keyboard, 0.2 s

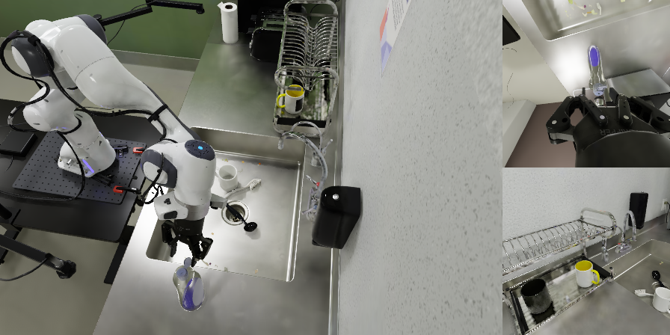R -184 911 334, -20 89 -40, 91 2 -42, 60. Camera 1194, 0 82 57, 100 0 0

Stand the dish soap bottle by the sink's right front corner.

> a2 f7 s6 x1
